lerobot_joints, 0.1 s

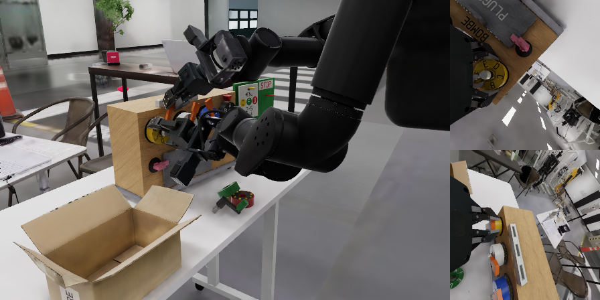R joints -55 -14 74 -91 -100 -1 -68, 542 86 291, 72 19 -67, -8 -94 -34, 22. L joints -15 17 -41 -88 160 -28 -27, 573 109 214, 100 -1 -7, 6 67 74, 66. Camera -128 780 500, 55 -76 -33, -81 -58 0
{"right_j1.pos": -54.9, "right_j2.pos": -14.0, "right_j3.pos": 74.5, "right_j4.pos": -91.1, "right_j5.pos": -100.2, "right_j6.pos": -0.7, "right_j7.pos": -67.8, "right_grip.pos": 20, "left_j1.pos": -15.0, "left_j2.pos": 16.6, "left_j3.pos": -40.7, "left_j4.pos": -88.1, "left_j5.pos": 160.1, "left_j6.pos": -27.8, "left_j7.pos": -27.5, "left_grip.pos": 62}

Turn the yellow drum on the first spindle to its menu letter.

{"right_j1.pos": -55.7, "right_j2.pos": -15.8, "right_j3.pos": 73.3, "right_j4.pos": -94.3, "right_j5.pos": -101.2, "right_j6.pos": 0.0, "right_j7.pos": -70.0, "right_grip.pos": 0, "left_j1.pos": -15.0, "left_j2.pos": 16.6, "left_j3.pos": -40.7, "left_j4.pos": -88.1, "left_j5.pos": 160.1, "left_j6.pos": -27.8, "left_j7.pos": -27.5, "left_grip.pos": 23}
